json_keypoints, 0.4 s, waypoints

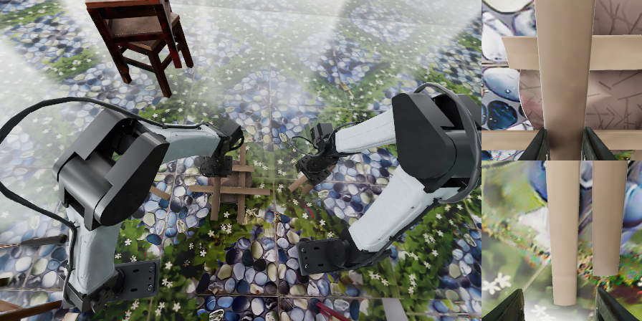R 263 -306 63, 0 1 -100, -87 -50 0, 50. L 292 23 86, -1 0 -100, -13 -99 0, 24. Camera 55 0 724, 40 -9 -91, -11 -99 5
{"right": {"points": [263.8, -308.0, 182.9, 293.5, -289.0, 63.1, 233.1, -323.5, 62.8]}, "left": {"points": [292.6, 22.6, 206.2, 288.6, 1.1, 86.1, 294.5, 44.9, 86.2]}}

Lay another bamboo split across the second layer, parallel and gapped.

{"right": {"points": [262.9, -308.3, 183.8, 293.1, -290.3, 63.8, 232.1, -325.3, 63.8]}, "left": {"points": [292.8, 22.9, 205.5, 290.9, 13.3, 85.5, 293.5, 33.2, 85.5]}}
